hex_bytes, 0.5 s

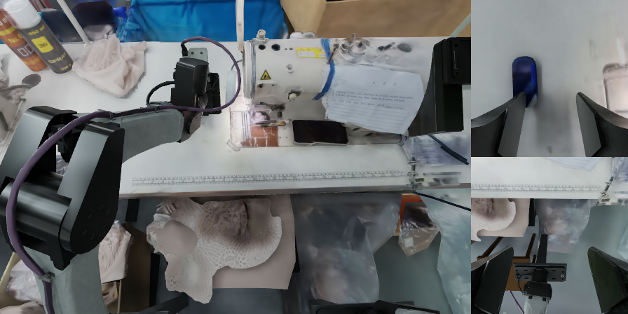R 298 273 187, -3 90 44, 100 1 4, 87. L -85 539 447, 4 54 84, 100 -5 -1, 58. Camera 569, 1 90 44, 100 -1 0

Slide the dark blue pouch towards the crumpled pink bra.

8008008008008008000007F58157FF7EE7F37FE552
